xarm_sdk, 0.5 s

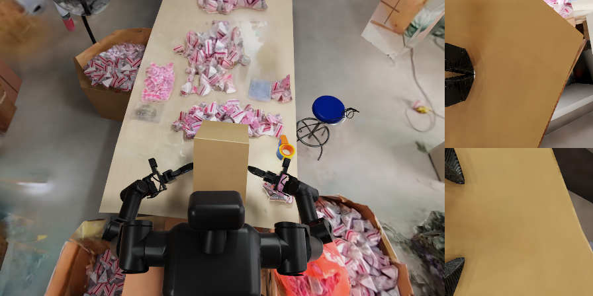R 447 -136 308, 39 92 9, 35 -6 -94, 95. L 456 113 300, 45 -88 13, -26 1 97, 0. Camera -96 -17 1546, 46 -1 -89, 1 -100 1
right.set_servo_cartesian([447.1, -136.2, 308.5, -84.5, -20.1, -25.0])
right.set_gripper_position(850)
left.set_servo_cartesian([456.1, 112.7, 299.6, 82.5, -13.0, 28.6])
left.set_gripper_position(0)

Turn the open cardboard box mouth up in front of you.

right.set_servo_cartesian([431.3, -132.4, 322.8, -83.6, -32.6, -15.2])
left.set_servo_cartesian([437.2, 93.4, 316.0, 79.2, -25.6, 19.5])
